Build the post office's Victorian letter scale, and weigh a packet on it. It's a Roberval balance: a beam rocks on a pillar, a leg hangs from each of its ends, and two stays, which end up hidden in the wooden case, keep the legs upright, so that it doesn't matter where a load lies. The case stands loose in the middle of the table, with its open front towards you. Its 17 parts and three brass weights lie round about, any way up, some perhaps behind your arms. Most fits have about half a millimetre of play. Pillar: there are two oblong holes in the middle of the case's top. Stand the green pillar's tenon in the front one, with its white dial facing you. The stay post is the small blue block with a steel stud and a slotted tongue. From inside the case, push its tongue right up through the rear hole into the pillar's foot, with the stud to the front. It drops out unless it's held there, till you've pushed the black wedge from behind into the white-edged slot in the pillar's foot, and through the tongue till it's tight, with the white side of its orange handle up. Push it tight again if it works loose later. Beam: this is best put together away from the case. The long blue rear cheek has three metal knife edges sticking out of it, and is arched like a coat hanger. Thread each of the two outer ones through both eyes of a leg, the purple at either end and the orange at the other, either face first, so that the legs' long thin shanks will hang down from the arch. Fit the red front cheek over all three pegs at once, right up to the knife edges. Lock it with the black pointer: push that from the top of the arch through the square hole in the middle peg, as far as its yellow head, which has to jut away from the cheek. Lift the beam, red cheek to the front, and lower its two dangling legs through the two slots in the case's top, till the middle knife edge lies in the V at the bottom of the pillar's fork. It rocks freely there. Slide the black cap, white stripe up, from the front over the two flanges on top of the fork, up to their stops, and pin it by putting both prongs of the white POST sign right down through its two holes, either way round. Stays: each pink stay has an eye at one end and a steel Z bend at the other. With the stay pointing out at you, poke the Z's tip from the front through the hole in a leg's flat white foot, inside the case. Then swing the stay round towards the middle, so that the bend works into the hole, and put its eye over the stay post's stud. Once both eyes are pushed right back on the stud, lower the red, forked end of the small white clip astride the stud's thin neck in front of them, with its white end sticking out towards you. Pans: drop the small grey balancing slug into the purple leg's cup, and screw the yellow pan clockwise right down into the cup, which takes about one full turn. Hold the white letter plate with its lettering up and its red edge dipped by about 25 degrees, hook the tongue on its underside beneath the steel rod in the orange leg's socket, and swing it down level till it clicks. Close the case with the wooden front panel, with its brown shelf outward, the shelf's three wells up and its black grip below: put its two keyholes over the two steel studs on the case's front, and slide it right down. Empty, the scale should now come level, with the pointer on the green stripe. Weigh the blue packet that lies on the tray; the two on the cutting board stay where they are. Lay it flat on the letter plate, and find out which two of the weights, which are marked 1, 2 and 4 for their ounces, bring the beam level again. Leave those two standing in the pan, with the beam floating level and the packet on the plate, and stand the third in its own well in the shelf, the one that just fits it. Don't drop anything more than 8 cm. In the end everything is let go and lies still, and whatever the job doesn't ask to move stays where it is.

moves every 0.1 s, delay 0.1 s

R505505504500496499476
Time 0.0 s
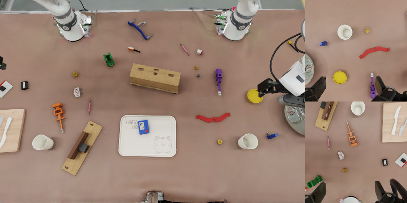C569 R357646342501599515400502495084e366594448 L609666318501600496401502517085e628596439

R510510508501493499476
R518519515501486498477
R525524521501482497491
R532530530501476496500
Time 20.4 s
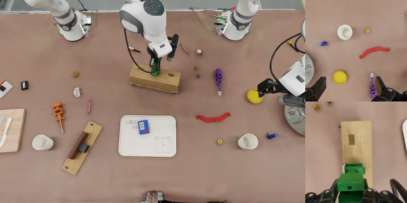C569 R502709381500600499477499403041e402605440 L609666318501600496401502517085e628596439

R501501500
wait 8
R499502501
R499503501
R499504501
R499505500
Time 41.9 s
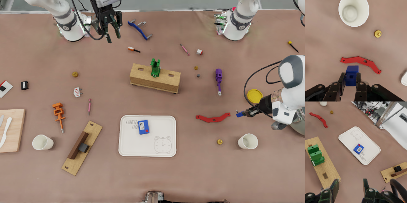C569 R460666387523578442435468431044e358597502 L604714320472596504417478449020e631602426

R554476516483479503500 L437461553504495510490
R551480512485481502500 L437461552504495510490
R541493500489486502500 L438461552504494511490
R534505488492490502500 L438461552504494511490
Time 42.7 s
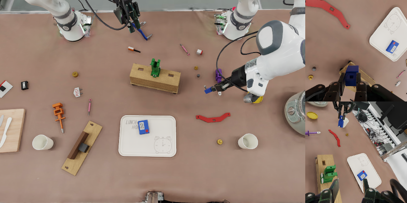C569 R482660391537565434456450425044e366596501 L564692342452587507429465439020e625593447

R508503492 L441462549503494511490
R506501494 L441462548503494511490
R504501495 L442462547503494511490
R503502495 L442462545502493510490
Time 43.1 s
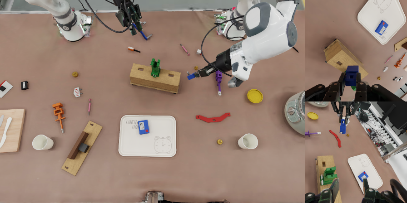C569 R483660390538566435456451425044e367595499 L544681355442581508435460435020e624592456

R503502495 L442463544502493510490
R502502496 L442463543502493511490
R502502496 L446465541502494511490
R502502497 L450467538502494510490
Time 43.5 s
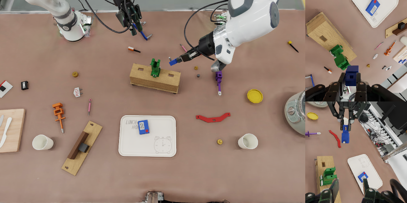C569 R484660390538566435456451425044e368595499 L524670366434575507443456431020e623591464

R502502497 L457471533502494509490
R502502497 L462473530502494508490
R502502496 L469476525501495507490
R502502496 L474478521501496506490
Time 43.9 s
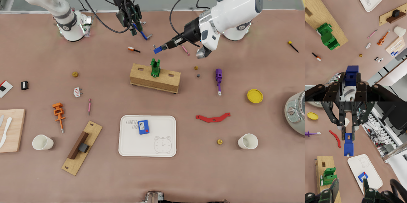C569 R484661390538565435456451425044e368595499 L507662377427568505450453427020e622591468

R501501497 L481481516501496506490
R501501497 L486483513501497505490
R501501498 L493487508500497504490
R501501498 L497489506500498503490
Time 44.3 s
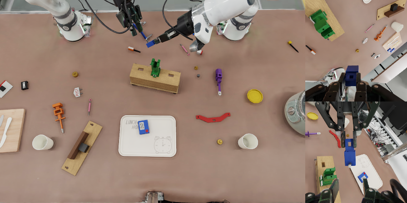C569 R484661389538566435456451425044e368595499 L502660380425566505453452426020e622591470

R501501498 L500490504500498503490
R501501498 L501490504500498503490
R501501498 L501490504
R501501498 L501491504
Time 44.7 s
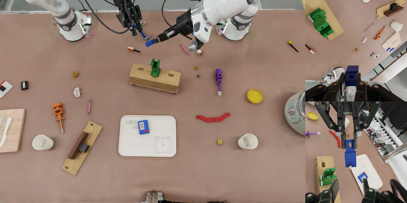C569 R484661389538565435456451425044e368595499 L502659380425566504454452426020e622591470

L501491504
L501491504
L501491504
L501491504
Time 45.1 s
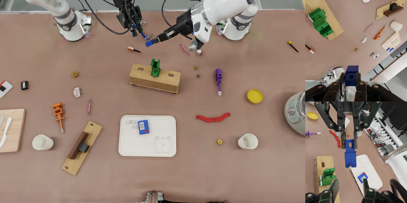C569 R484661389538566435457451425044e369595498 L501659380425566504454452425020e622591470

L502493504
L503496504
L504499503
L504502502
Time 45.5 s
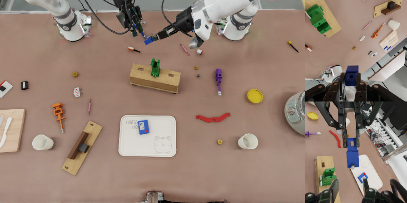C569 R484661389539566435457451425044e369595498 L501656381423564503456450425020e622591471

L504503502
L504504501
L504504501
L504504501
L504503502
L504503502
L503503502
L503502501
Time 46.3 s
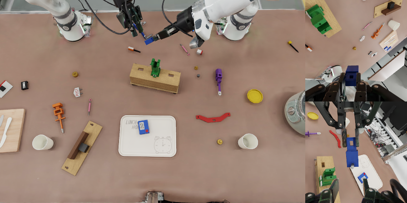C569 R484661389539566435457451425044e369595498 L501657381423564503456451425020e623591472

L502502501
L502502501
L502502501
L502502501
L503502501
L502501501
L502501501
hold
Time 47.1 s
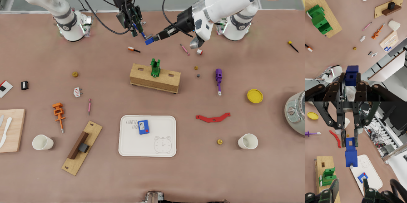C569 R484661389539566435457451425044e370595498 L502657381423564503456451425020e623591472

hold
R506498498
R512497496500500501500
R518496493500500502500
R522497490
R524498488502501503500
R524499487503501502500
